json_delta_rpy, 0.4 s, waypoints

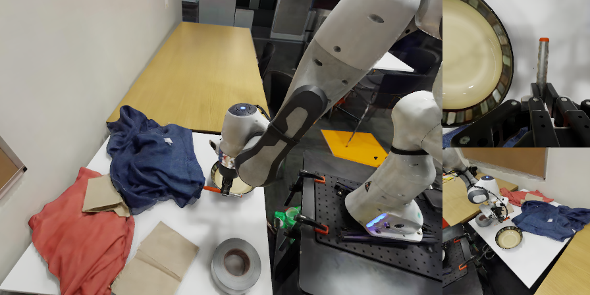R 469 71 107, 1 0 -100, -8 100 0, 11. Camera 404 521 734, 16 -72 -68, -95 -29 9

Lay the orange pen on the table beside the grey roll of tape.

{"arm": {"position": {"x": 5.2, "y": 64.9, "z": -12.1}, "rotation": {"roll": -0.3, "pitch": 1.0, "yaw": -4.3}, "grip": 0.00}}
